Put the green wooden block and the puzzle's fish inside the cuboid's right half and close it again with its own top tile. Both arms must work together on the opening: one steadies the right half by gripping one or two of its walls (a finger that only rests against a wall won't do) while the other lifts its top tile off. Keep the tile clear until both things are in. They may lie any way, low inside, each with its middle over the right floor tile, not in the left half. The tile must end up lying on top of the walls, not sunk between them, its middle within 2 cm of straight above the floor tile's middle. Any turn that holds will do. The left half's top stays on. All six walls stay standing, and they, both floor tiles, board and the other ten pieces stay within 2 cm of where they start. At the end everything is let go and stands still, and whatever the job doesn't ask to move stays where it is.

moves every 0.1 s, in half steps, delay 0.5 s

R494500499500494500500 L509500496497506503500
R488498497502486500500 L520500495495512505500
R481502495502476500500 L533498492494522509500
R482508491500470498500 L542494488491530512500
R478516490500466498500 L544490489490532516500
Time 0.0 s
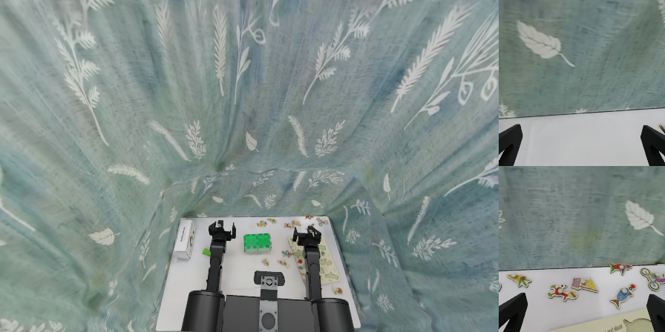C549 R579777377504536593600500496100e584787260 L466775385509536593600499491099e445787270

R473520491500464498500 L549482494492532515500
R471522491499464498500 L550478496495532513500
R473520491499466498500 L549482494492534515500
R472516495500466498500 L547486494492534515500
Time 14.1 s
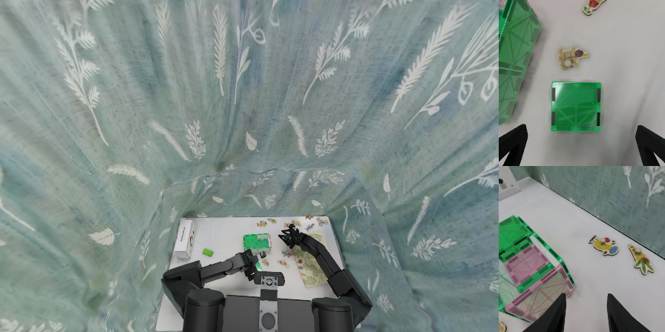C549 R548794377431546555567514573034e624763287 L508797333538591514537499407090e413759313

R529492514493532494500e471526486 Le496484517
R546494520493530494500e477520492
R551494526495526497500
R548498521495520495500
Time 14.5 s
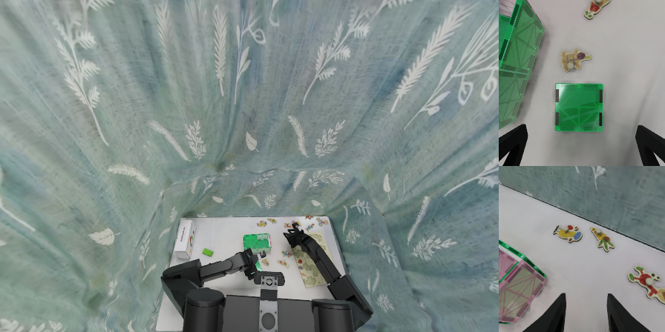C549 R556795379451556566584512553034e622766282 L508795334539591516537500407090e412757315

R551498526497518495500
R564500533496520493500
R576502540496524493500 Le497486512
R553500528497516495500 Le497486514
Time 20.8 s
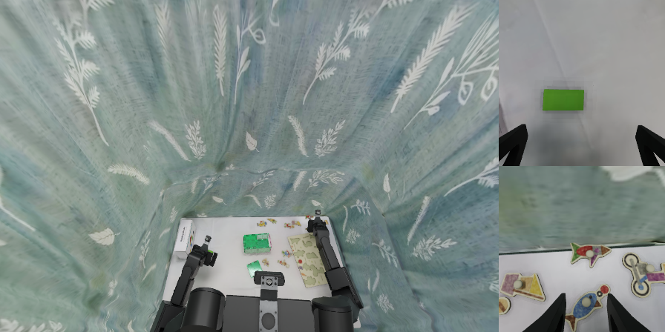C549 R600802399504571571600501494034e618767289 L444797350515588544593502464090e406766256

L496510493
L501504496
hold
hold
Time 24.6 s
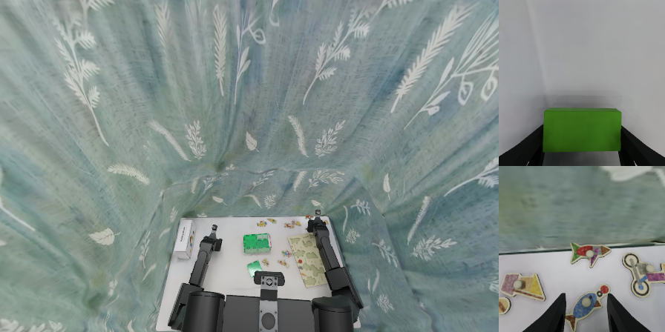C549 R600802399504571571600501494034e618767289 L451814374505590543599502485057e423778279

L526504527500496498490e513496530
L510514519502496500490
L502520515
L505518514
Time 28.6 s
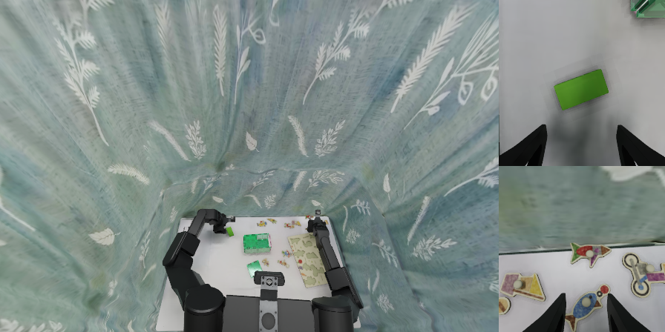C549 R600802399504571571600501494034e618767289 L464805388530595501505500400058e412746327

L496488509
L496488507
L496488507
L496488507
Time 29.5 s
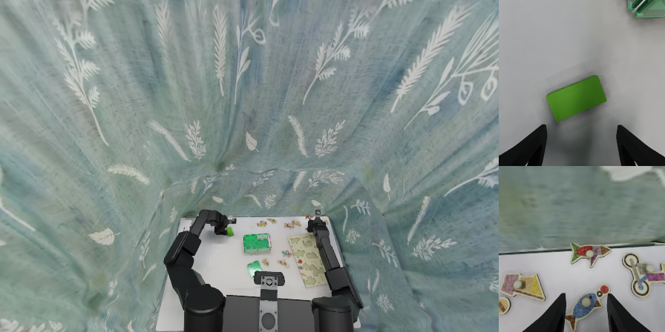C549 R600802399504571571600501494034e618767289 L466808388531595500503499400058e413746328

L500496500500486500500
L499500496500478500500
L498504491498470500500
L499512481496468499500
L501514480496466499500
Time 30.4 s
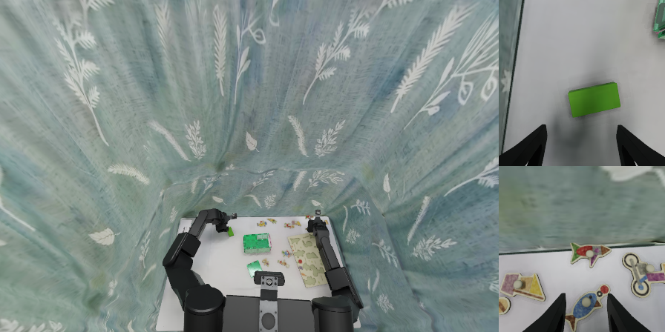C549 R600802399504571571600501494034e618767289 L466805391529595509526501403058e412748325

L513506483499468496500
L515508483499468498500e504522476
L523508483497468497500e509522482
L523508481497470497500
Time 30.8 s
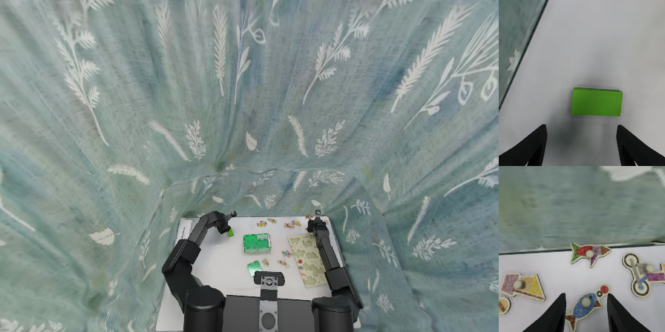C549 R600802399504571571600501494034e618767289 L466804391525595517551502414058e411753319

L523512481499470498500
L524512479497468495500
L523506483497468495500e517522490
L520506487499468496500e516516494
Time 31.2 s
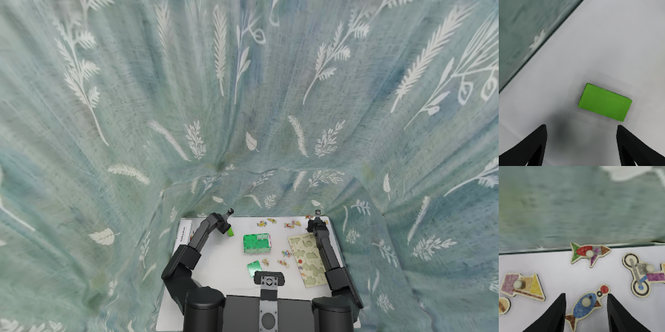C549 R600802399504571571600501494034e618767289 L464803392520595524573502432058e411757315

L516508486498470500500
L520508485497468497500
L528514480495468495500
L523512481497468495500e525518500
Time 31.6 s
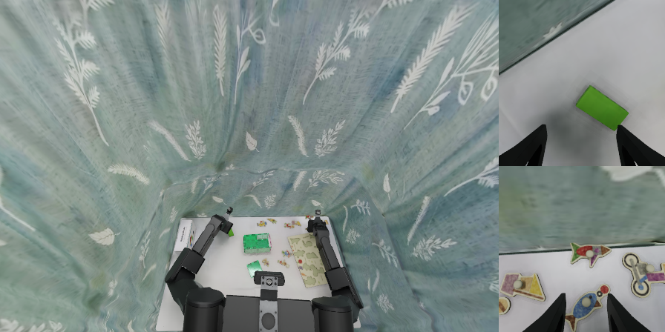C549 R600802399504571571600501494034e618767289 L466803392514595529589501455058e415761313

L519510484497468495500e521510505
L516506487498470500500
L520504493499468498500
L529504493497470495500
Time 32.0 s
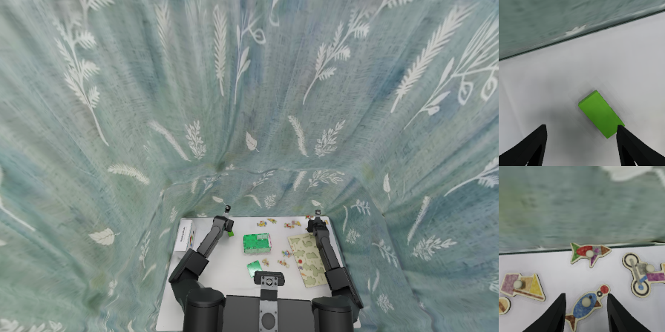C549 R600802399504571571600501494034e618767289 L466802392505595532598502479058e418763313

L522504493497468497500e527500523
L515504498499466498500e521490530
L509502504500468502500
L508508502498468501500
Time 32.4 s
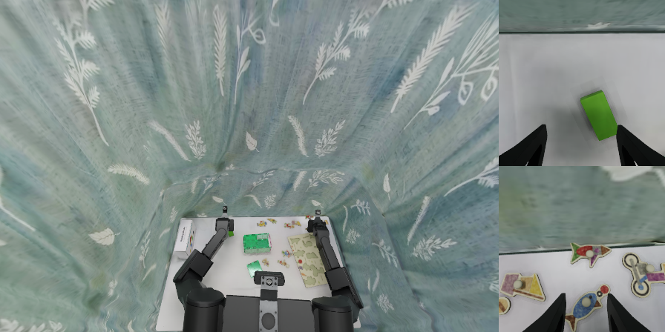C549 R600802399504571571600501494034e618767289 L466802391497595532600502506058e423766315

L517522496496482499500
L513526497496494499500e504490516
L503526497e494484515
L493518502
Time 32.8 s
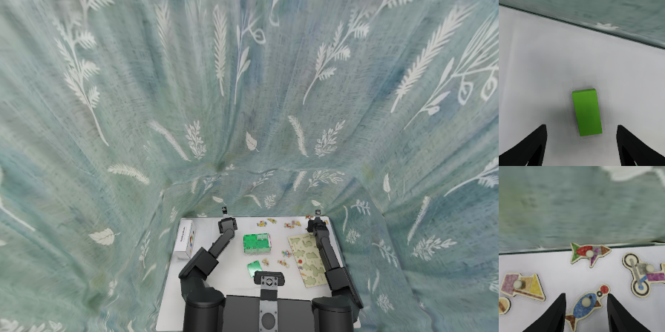C549 R600802399504571571600501494034e618767289 L467801390489594532595500532058e428766318

L481518503499494504500
L486520498496494501500
L493518496e492490508
L495514495e492490508
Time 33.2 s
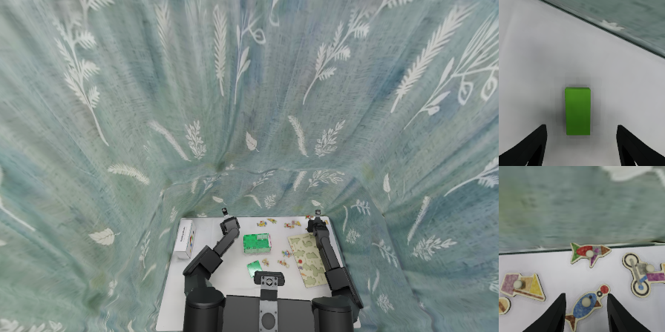C549 R600802399504571571600501494034e618767289 L473805389490595529593498538058e432766321

L487502501
L487502503
L489502503
L491502502
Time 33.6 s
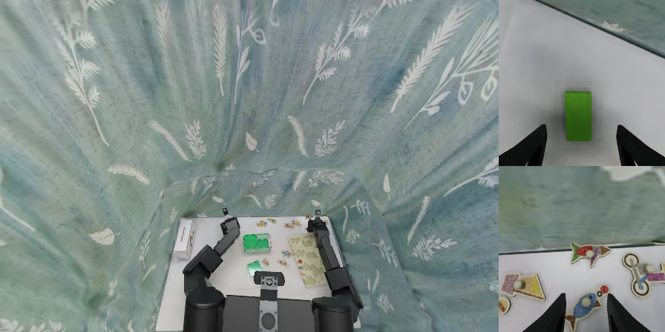C549 R600802399504571571600501494034e618767289 L472807390490595528591497540058e431765322

L489502501
L492502500
L496502501
hold
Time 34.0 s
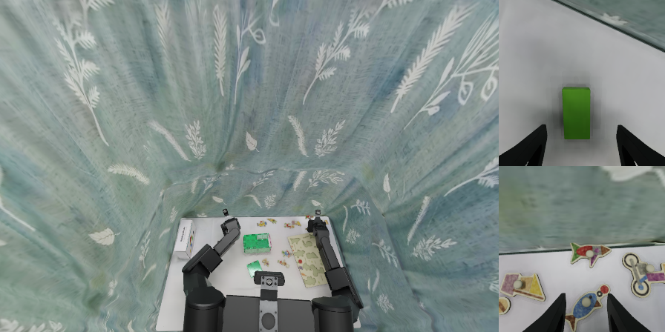C549 R600802399504571571600501494034e618767289 L472807390489595528592499539058e431764322

hold
hold
hold
R500520500 L502516500
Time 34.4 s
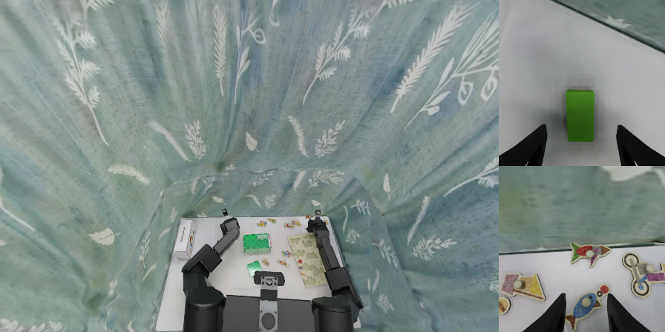C549 R600802399504571571600501494034e618767289 L471807390488595528592499540058e430764322

R500540500 L500532500
R501562494 L501548490496496499500
R502572492494502499500 L506558483494496499500
R502560492494502499500 L517560473493500496500e514516487
R498546493 L515552473493500496500e507510489
R497534495 L505536481
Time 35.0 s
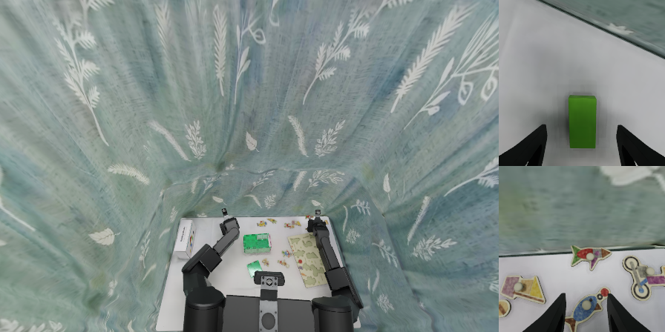C549 R600803400503569573600501495034e617768289 L468808392486594531591500541058e431765322

R497534495 L506536483494500499500
R495526495 L505532479492500498500
R495518495 L508528477492500498500
R497512495 L514522479495500497500
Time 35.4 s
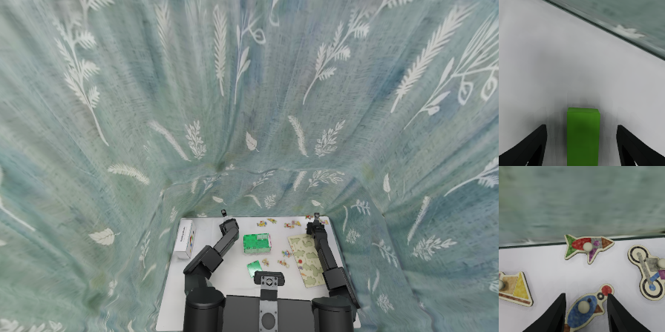C549 R601812399504569572600501493034e615769290 L469814393487594531591499542058e432766321

R497512495 L514522479495500497500
R497512495 L514522477495500497462
R499508496 L514522477495502497462
R499504498498500500467 L513516483497502497477
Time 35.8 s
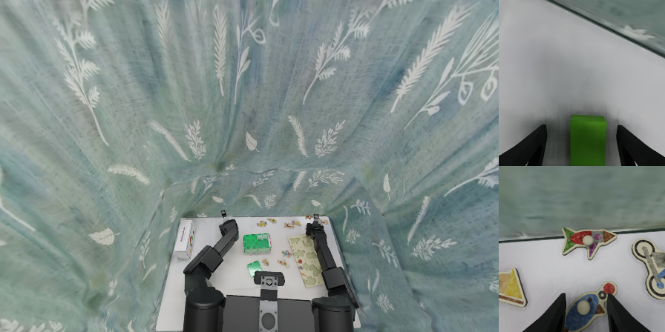C549 R601815399504570572600501493034e614769290 L467816393485594531591500542058e432766321

R498502500498500500467 L507510489496500499491
R500500500500500500481 L507510489496500499491
R500500500500500500492 L506510491498500500491
R500500500500500500492 L508488492498502500490
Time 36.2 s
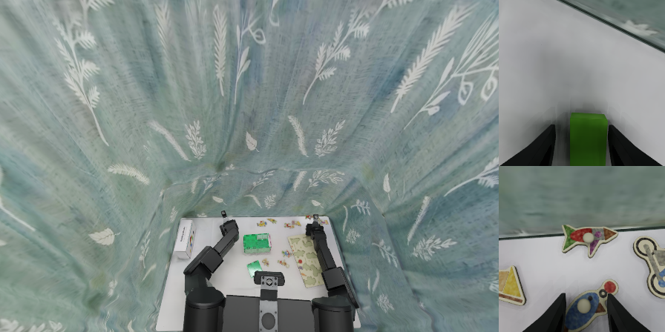C549 R601816399504570571600500493034e614769290 L468817392486594530591500542030e432766321

R500500500500500500492 L509468490496506499490
R500486500 L514450493500518502490
R500472502 L513430507503526505490
R500456502 L508422518506532508490e455434548
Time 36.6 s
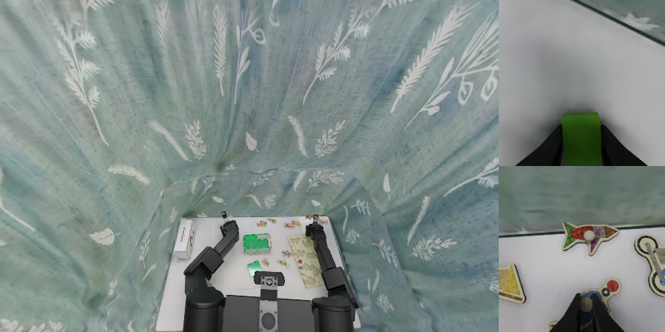C549 R601816398504570571600500494009e614770290 L468817392486594530590500543030e433767320

R503444505 L515416529511536507490e457426555
R504436507506500500492 L519422523509540506490
R512436509507500498492 L522436510503538503490
R518450509507500498492 L521444505503536505490
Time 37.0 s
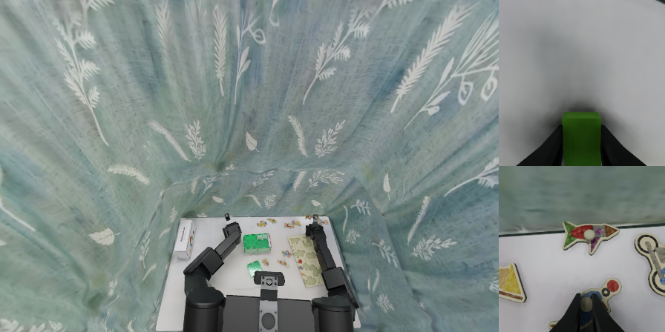C549 R600816398504572569600500493009e614770290 L474816384491597521594502533029e431764322

R525464508507502496492 L520438509505538505490e476430545
R525472506507502498492 L519436513505538503490e476420552
R521472505505500497492 L512430519508538508490
R523472506 L518440511503536505490
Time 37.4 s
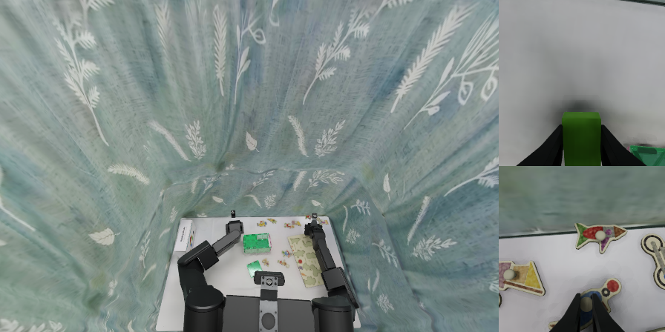C549 R597811397503573568600502494009e614769290 L480807384495597522600504507029e426755329

R523472508507502498492 L524448502503538505490
R517478506 L524450504503536505490e494432540
R505486503 L523448506503536503490e497422545
R503492503 L521446514509540506490
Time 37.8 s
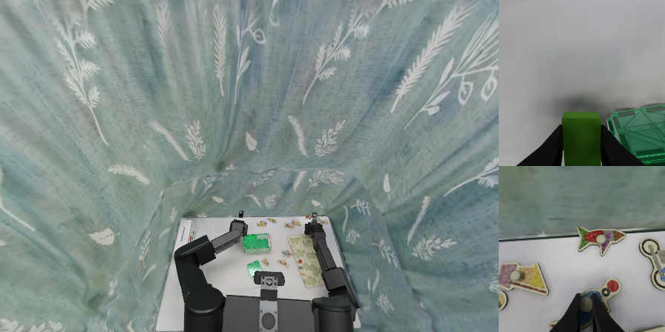C549 R597810397503573568600501494009e615769289 L486800382498598520598506480029e424747335

R506496501 L521456505503536505490
R506496501 L525468498499534504490
L532466502501536504490e517434537
L536466505503536503490e526426544
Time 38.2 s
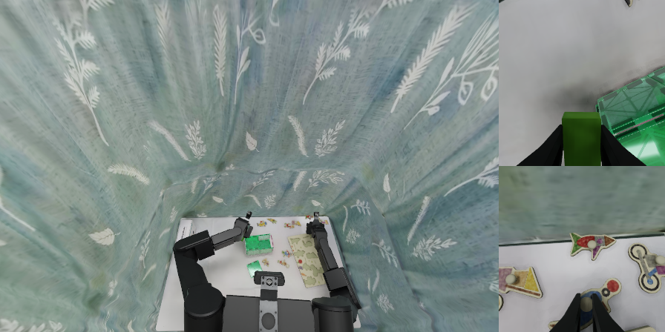C549 R599807398504571570600500494009e616768289 L494796378501599515588506453029e424740340

L538464512507540506490
L538474504501536504490
L537484501501534504490
L535482507501534504490e539444533
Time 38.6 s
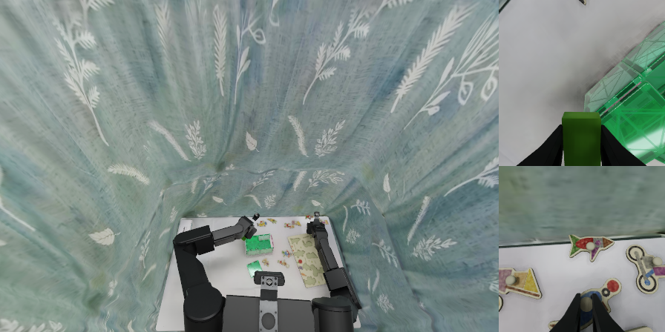C549 R600807398504571570600500494009e616768289 L500794374503600508573503432029e427732345

L534478511501534504490e545434534
L532474521506536508490
L534480513503532505490
L517488513503518503490
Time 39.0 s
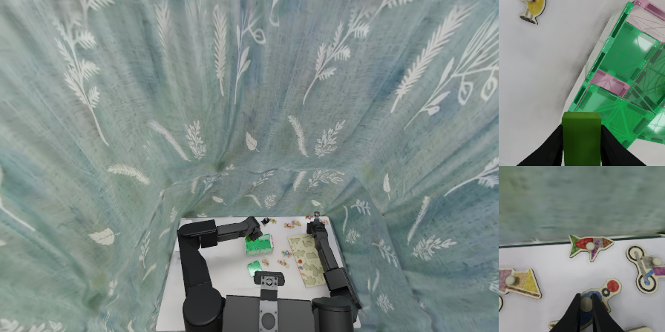C549 R600807398504571570600500494009e616768289 L509792370504600506549503413029e433724351

L514484516505514503490e530450518
L514482518505518503490e534442519
L519476523509520504490
L512480519506510501490
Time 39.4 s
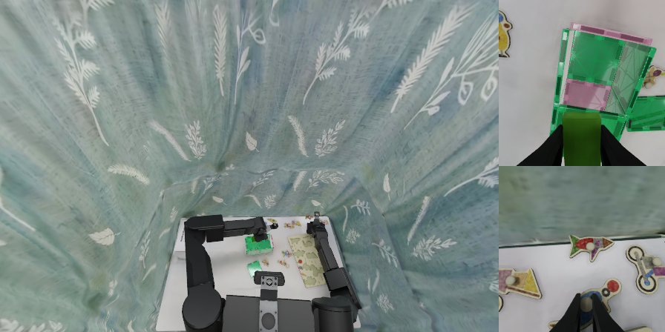C549 R600807398504571570600500494009e616768289 L517791367502600500524500403029e441718356

L499494520503504503490
L496498522e515468508
L501500521506502501490e518468509
L498494524509506504490
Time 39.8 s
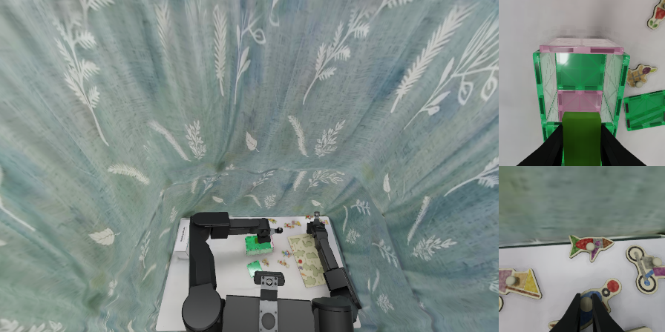C549 R600807398504571570600500494009e616768289 L522791365501600499511499401029e447714358

L499494527508502502490
L498492524506500501490
L496488524506500500490
L495488521506500500490
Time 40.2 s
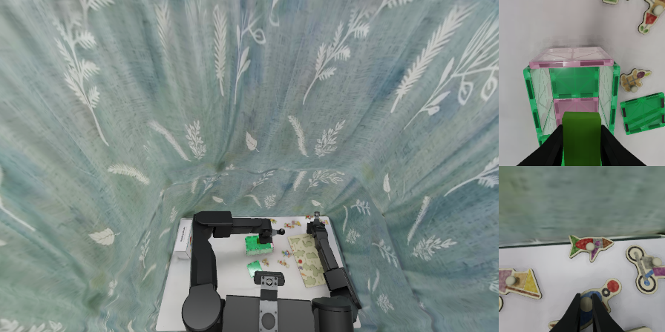C549 R600807398504571570600500494009e616768289 L523794364500600497507497400029e451713359

L495486521508500502490
L493486521508500502490e501478504
L495486519506500500490
L497484518
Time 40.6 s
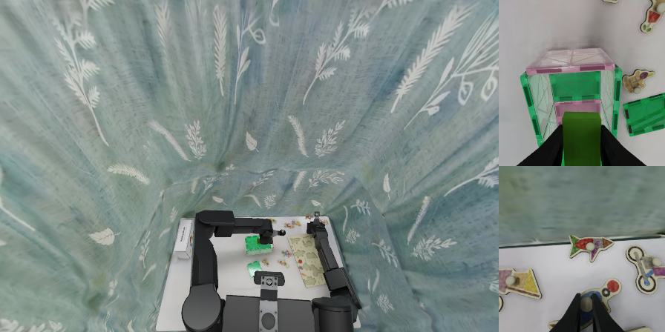C549 R600807398504571570600500494009e616768289 L524795365500600496506496400029e453712359

L497490512
L497496505
L497496503
L500496502
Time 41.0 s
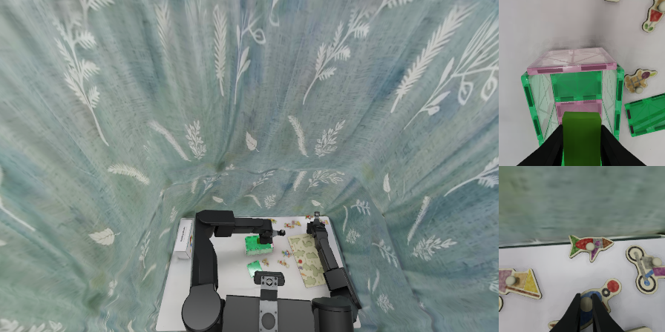C549 R600807398504571570600500494009e616768289 L523794366500600498506498400029e453712360

hold
hold
hold
L508500500501496496490
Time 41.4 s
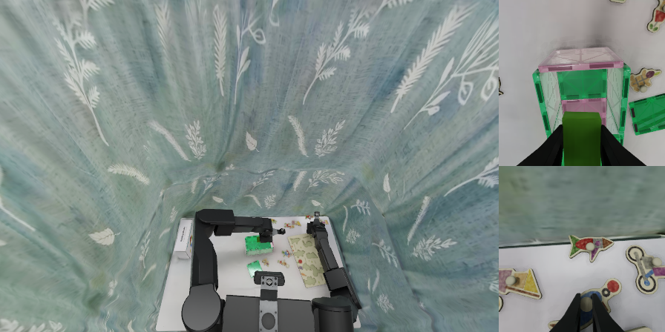C549 R600807398504571570600500494009e616768289 L523793367500600499505499400029e453710360

L516500500501494490490
L518502494499494487490
L519504490499494487490
L516508486499496489490
L507512481496498493490
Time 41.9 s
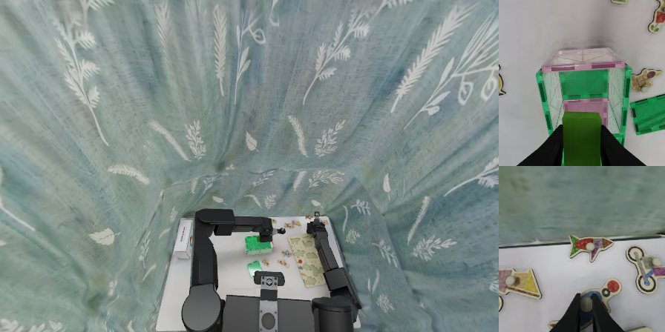C549 R600807398504571570600500494009e616768289 L524793368501600500507500400029e453710360

L501520480495498497490
L500526484
L500526484497500497490
L500522484
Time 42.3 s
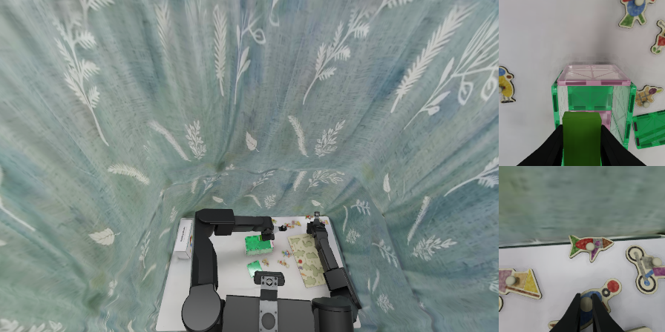C549 R600807398504571570600500494009e616768289 L528791370510599503512502401029e453710360

L498516485
L497514487
L495514486
L495516486
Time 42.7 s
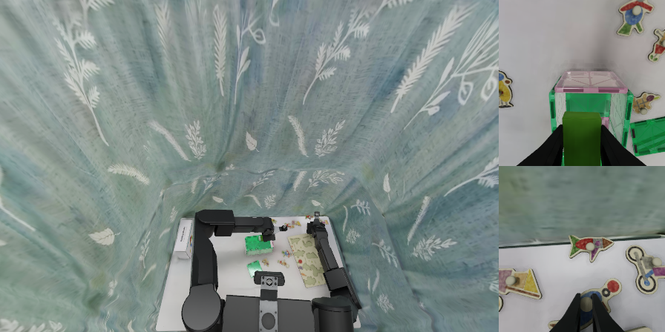C549 R600807398504571570600500494009e616768289 L529792369512599503512502401029e452711360

L497512489
L497506495
hold
hold
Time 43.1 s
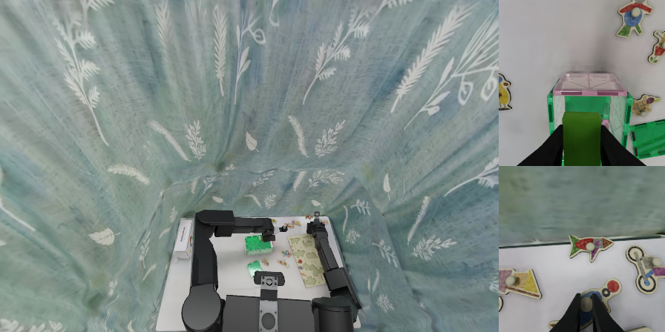C549 R600807398504571570600500494009e616768289 L529793368512599503512502401029e452712359

hold
hold
hold
L499508498
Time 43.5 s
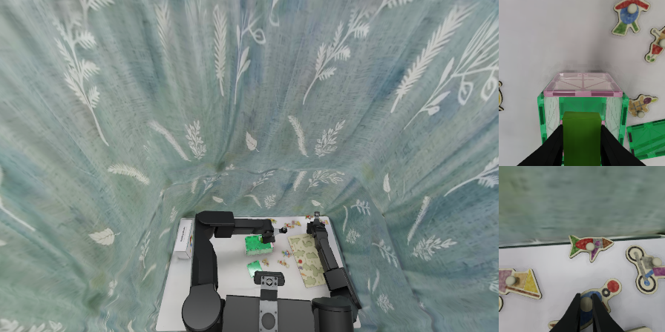C549 R600807398504571570600500494009e616768289 L529795367512599502512500401029e452714359

L497516497
L497528497
L496536501
L495540503
L496542507
L499540506
L499540506
L501536502
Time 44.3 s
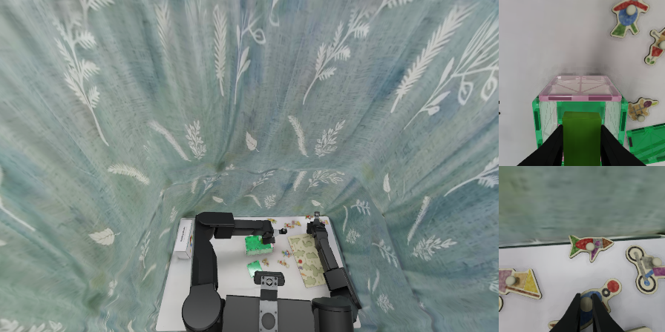C549 R600807398504571570600500494009e616768289 L529798366514599502511500401029e452716359

L506532501e514524495
L508526502e514522495
L510524501
L511512505
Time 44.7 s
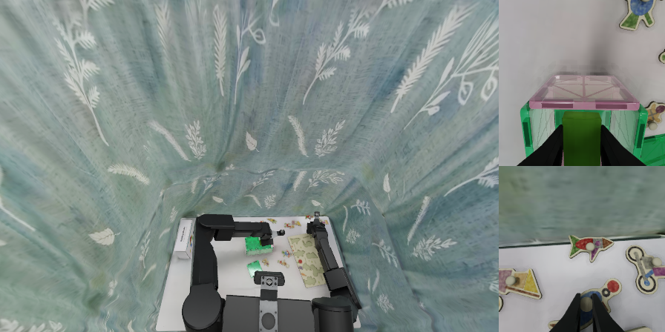C549 R600807398504571570600500494009e616768289 L527805367513599502513500401029e452720358

L511504507
L510502502
L510502502
L508500502500500500514
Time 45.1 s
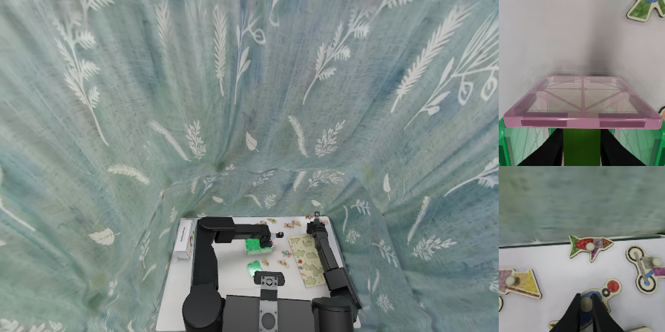C549 R600807398504571570600500494009e616768289 L526811366512599501513500401029e453723357

L503500503500500500509
L500500502500500500505
hold
L500494500
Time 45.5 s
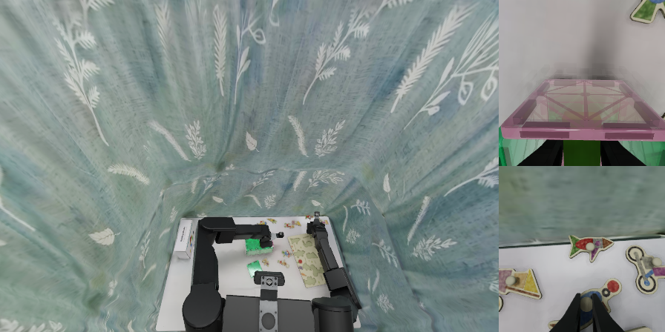C549 R600807398504571570600500494009e616768289 L527811367512599502513500401029e454724357

L502488500
L502478500
L500470500
R479492493494496499492 L504454499
